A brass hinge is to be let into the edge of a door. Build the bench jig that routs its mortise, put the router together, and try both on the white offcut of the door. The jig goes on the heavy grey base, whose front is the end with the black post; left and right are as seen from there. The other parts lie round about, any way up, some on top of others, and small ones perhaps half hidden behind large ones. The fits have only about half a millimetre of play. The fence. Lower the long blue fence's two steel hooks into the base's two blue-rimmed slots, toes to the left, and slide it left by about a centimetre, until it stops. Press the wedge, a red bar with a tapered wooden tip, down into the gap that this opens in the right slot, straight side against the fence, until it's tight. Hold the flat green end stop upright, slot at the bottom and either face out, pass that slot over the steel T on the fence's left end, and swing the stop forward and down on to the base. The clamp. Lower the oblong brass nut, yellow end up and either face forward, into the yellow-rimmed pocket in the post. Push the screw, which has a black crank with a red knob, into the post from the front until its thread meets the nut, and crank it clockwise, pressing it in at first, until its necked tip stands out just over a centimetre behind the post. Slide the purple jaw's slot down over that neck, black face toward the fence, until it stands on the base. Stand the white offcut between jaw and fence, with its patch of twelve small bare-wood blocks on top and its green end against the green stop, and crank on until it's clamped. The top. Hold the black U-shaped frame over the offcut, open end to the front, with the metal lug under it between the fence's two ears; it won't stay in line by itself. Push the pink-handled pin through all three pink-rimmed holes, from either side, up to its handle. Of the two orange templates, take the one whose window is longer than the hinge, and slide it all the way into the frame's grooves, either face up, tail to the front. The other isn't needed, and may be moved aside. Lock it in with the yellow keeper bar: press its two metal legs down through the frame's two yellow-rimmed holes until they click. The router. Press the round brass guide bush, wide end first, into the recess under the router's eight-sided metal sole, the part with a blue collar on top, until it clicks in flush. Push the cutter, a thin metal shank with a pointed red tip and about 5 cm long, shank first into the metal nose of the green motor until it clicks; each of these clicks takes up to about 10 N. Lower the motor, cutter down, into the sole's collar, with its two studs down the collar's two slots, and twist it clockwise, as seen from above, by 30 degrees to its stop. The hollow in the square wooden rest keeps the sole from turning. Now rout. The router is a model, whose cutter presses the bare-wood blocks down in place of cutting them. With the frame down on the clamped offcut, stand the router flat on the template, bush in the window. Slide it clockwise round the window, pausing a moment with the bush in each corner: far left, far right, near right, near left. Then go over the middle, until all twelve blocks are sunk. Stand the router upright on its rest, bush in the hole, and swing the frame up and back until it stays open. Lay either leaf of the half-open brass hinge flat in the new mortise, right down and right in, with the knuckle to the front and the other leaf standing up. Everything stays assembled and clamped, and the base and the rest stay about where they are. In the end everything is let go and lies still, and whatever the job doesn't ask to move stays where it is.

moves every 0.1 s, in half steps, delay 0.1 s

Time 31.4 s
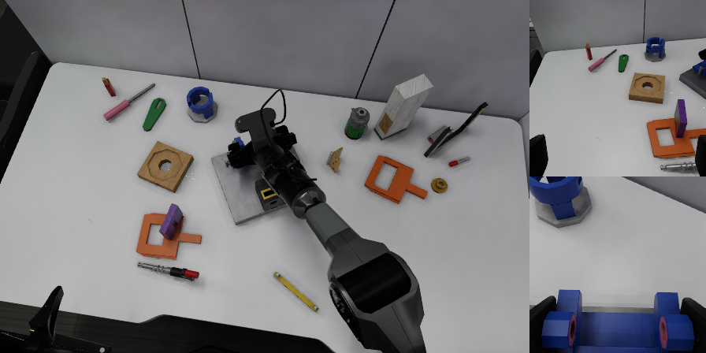C568 R491701357474569568593500536080 L410652271512545589598509482100

R498496498
R496496499
R496496501
R498496502
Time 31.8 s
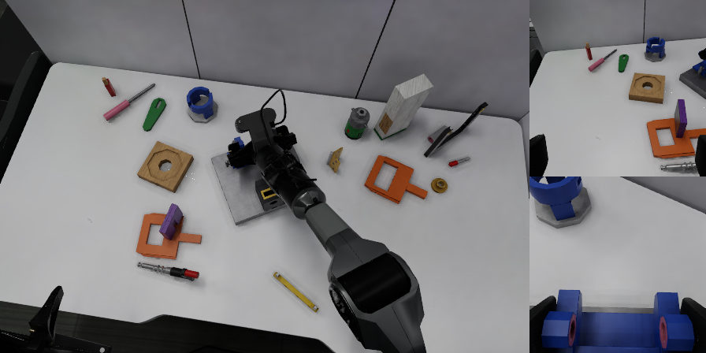C568 R491701357474569568593500536080 L410652271512545589598509482100

R498502502
R500508500
R500508500
R500514500
R500520500
R500520500
R500518500
R500512500
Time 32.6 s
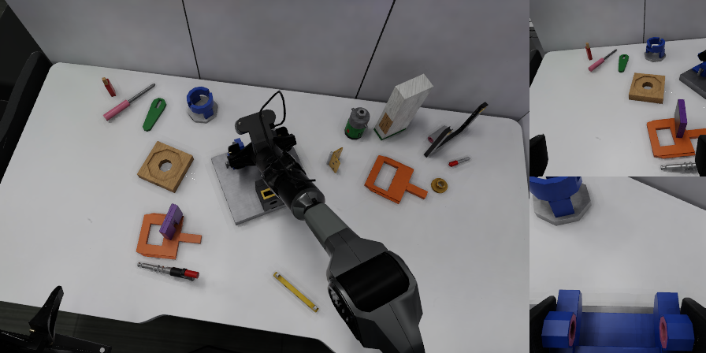C568 R491703357474569568593499536080 L410652271512545589598509482100

R500510500
R500508500
R500508500
R502508500
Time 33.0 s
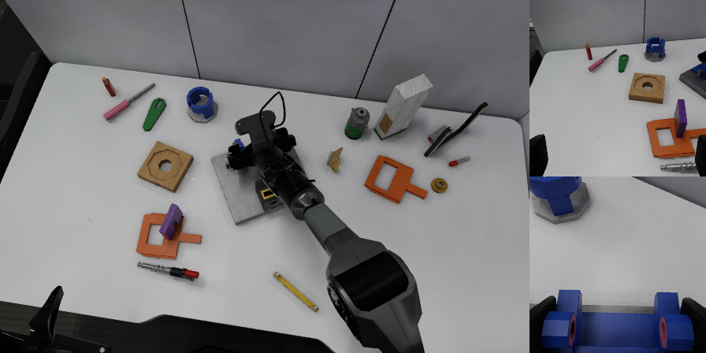C568 R491704357474569568593499536080 L410652271512545589598509482100

R500508500
R500506500
R502506500
R502506500
R502506500
R500504500
R500500500
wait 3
R494498499
R489496498
R487496496
R483496495
R481496493
R481496493500498502490
R481496493
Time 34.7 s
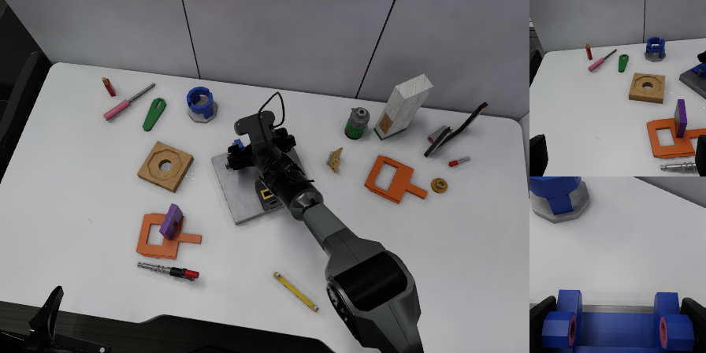C568 R491704357475569568593498536080 L410652271512545589598509482100

R500500500500500500490
hold
R498498498
R495498497
R493498493500498502490
R490496489499498504490
R490496488
R490494489
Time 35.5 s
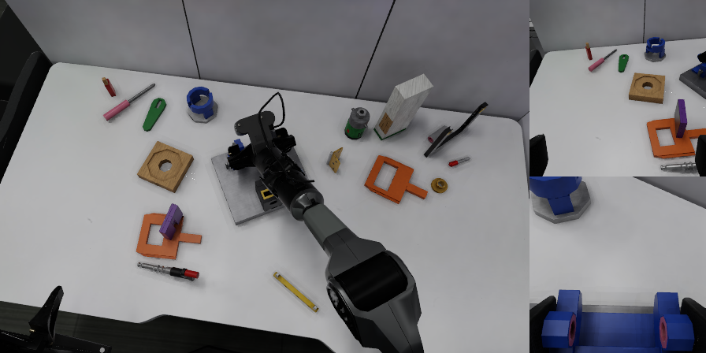C568 R491704357474569568593499536080 L410652271512545589598509482100

R492492491
R493492493
R491494493
R491494495
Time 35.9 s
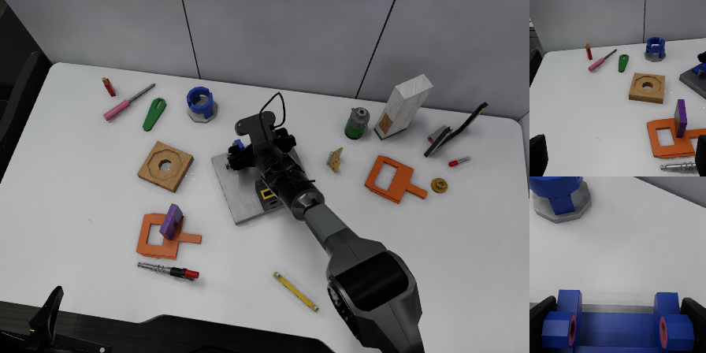C568 R491704356474569568593499537080 L410652271512545589598509482100

R491496495
R491496495
R491498495
R493498493
R493498493
R492496491
R493496493
R493494493
R487494492
R482496491
R482496489
R480494489
R475496486
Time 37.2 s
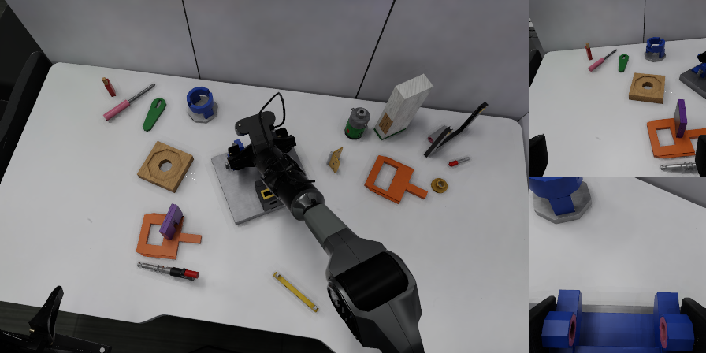C568 R491704356474569568593499537080 L410652271512545589598509482100

R471496485498498502490
R471496485
R475496486
R475496486
